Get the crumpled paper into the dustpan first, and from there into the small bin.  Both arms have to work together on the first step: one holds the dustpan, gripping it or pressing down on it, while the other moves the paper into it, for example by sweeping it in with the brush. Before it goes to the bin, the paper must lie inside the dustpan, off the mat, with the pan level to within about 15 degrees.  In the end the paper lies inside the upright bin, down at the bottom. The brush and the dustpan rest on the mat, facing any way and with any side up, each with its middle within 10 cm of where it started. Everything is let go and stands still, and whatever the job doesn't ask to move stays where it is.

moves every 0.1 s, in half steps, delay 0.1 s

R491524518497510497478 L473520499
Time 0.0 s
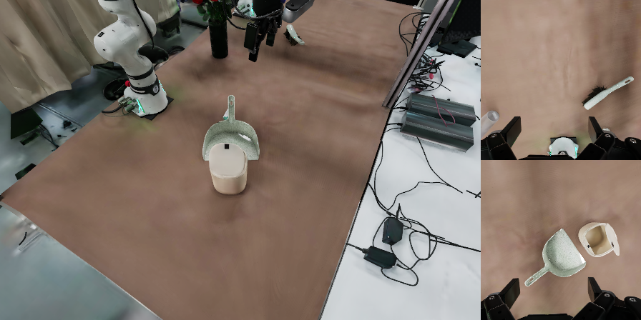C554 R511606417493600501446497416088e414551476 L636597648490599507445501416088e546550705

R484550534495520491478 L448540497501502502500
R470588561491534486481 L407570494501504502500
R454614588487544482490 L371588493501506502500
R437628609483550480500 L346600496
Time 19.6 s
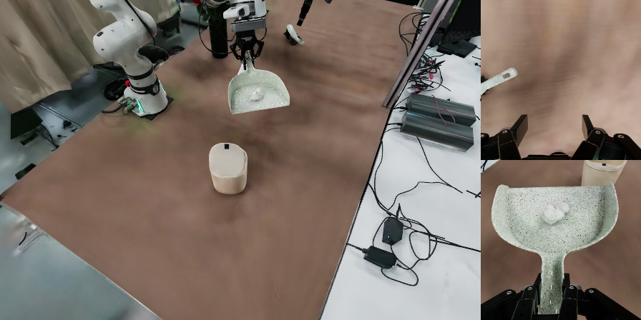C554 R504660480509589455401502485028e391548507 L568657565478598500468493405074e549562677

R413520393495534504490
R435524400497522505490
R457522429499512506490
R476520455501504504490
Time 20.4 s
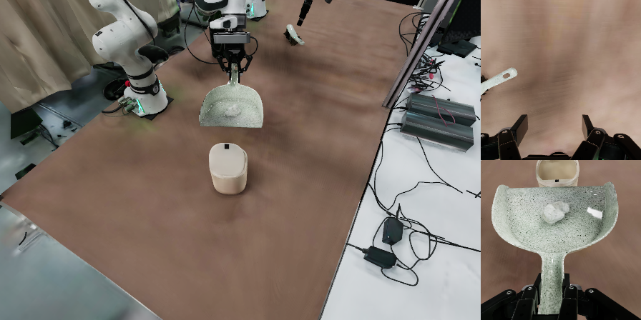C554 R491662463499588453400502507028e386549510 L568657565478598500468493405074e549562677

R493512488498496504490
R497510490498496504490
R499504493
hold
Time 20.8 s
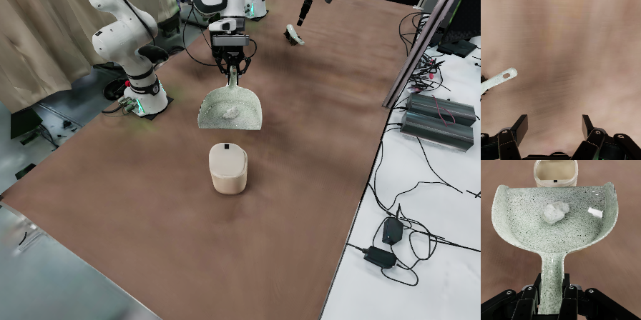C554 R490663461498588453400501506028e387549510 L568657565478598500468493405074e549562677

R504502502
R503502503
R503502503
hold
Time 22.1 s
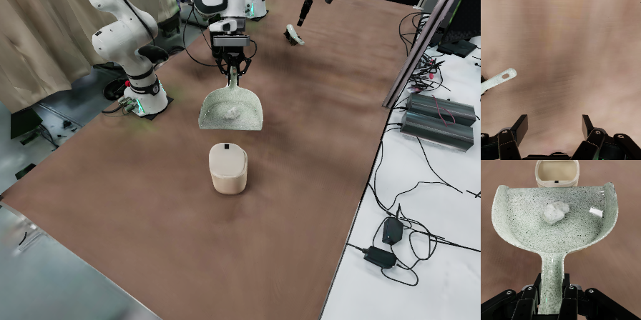C554 R490663460498588453400500505028e387549510 L568657565478598500468493405074e550563676

R496476417523504499490
R496470420530504498490
R498464426536502499490
R496456433541500497490
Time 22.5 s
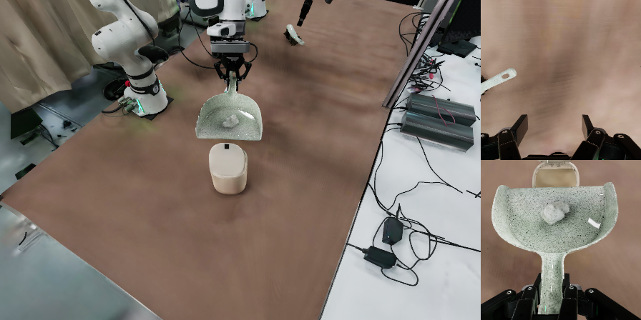C554 R490659446498592461400501507028e388548506 L568657564478598500468493405074e550563676

R496452439546500498490
R492448450547500500490
R494446458547498500490
R497446466547498500490
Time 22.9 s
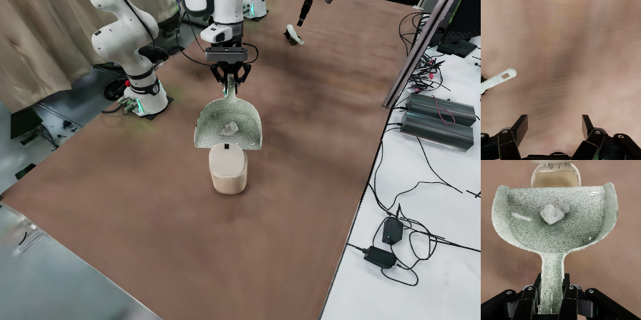C554 R489651434500598479400502508028e388547501 L568657564478598500469493405074e550563676

R498446470550498500490
R500450472550498500490
R503454472548498499490
R506458469546498498490
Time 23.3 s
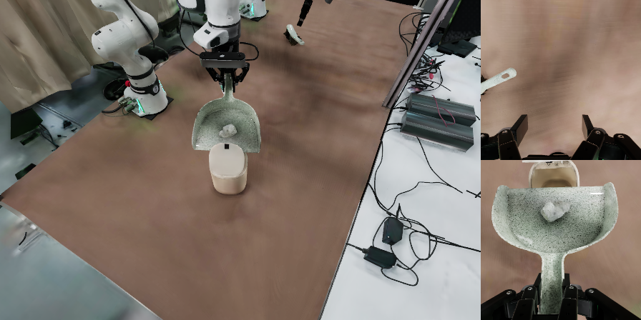C554 R487643427501600499400502508028e391547495 L568657564478598500469493405074e550563676

R506460469546498498490
R507460471544496500490
R508460472543496498490
R510472487533496499490
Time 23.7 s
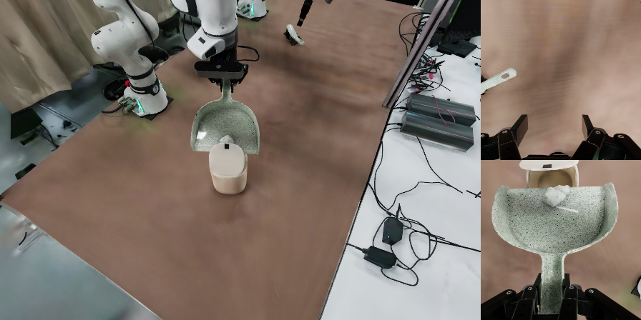C554 R486637420503599517400501509028e396547487 L568657564478598500469493405074e550563676

R512482498523498499490
R512492514516498500490
R509494524513498500490
R506492526511498501490
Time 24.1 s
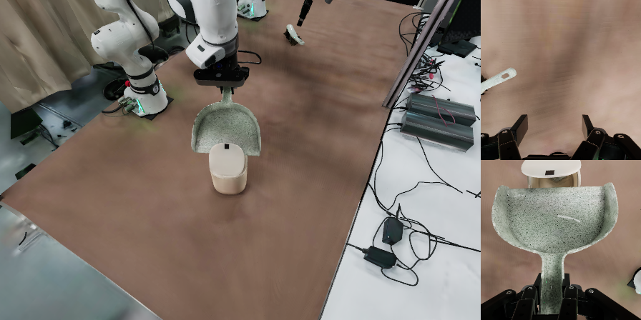C554 R487635416503597524400501508028e400548481 L568657564478598500468493405074e550563676

R503492526510498499490
R504494520507498499490
R503498513
R502500506
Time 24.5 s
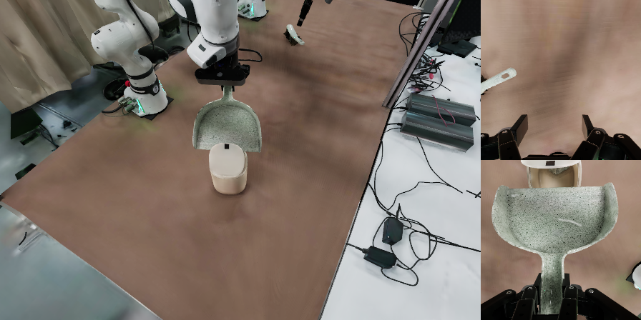C554 R487634419503596528400501508028e401548481 L568657564478598500468493405074e550563676

hold
hold
hold
hold
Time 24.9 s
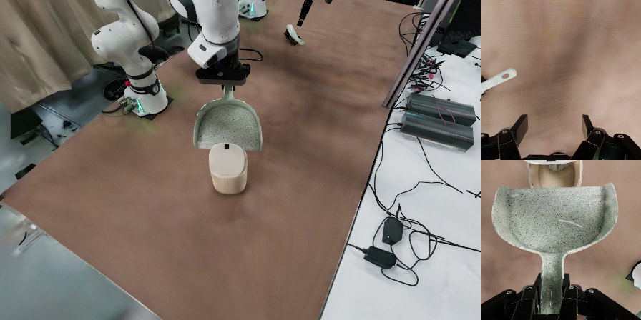C554 R488634419503596529400501507028e401548481 L568657564478598500468493405074e550563676

hold
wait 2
R504512530490500501490
R506522560481500503490
R508536594467500504490
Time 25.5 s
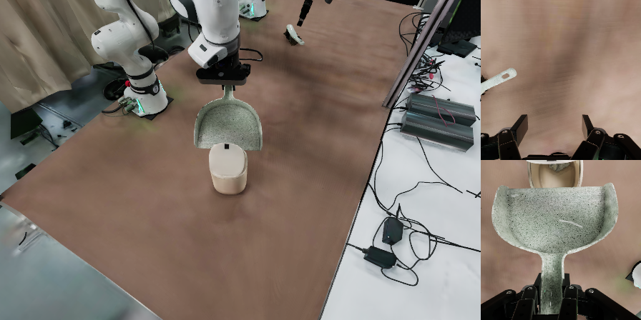C554 R488634420503596529400501507028e400548482 L568657564478598500468493405074e550563676

R503546620454502504490
R495550632446504504490
R486550634444504502490
R480554626443506500490
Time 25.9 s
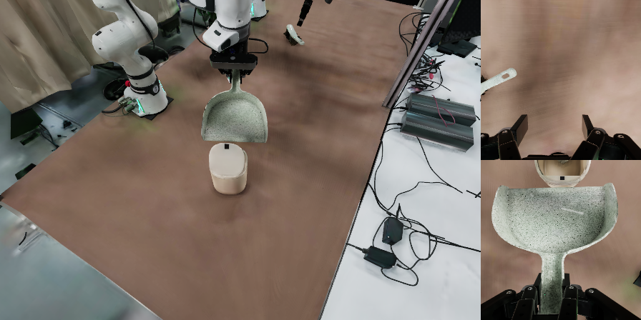C554 R493640437499599514400499505028e395547490 L568657564478598500468493405074e550563676

R477560616442506499490
R473588590442502499490
R470616567443500498490
R463648528448496497490
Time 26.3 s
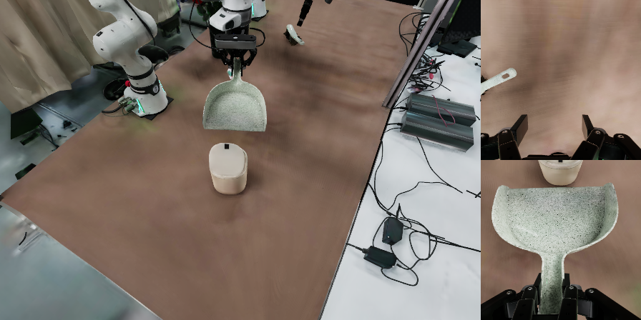C554 R493649457497599490400498505028e388547501 L568657564478598500468493405074e550563676

R460668499455494496490
R461676481461494496490
R465678474466494497490
R476664481476494496490
